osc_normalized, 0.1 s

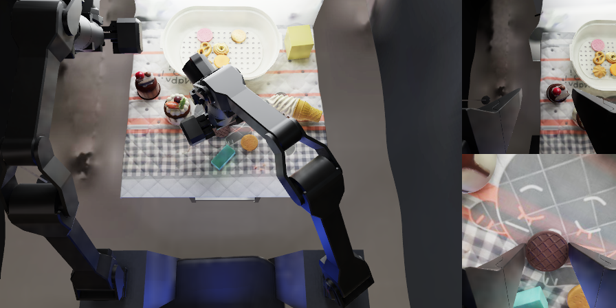R 368 13 19, 6 4 -100, 47 -88 -1, 41. L 473 247 228, 49 0 -87, 1 -100 0, 56. Camera 27 -4 862, 31 -1 -95, -1 -100 1

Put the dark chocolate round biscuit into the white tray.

[-0.002, -0.002, 0.005, -0.009, 0.008, 0.000, 0.24, 0.000, 0.000, 0.000, 0.000, 0.000, 0.000, -0.30]
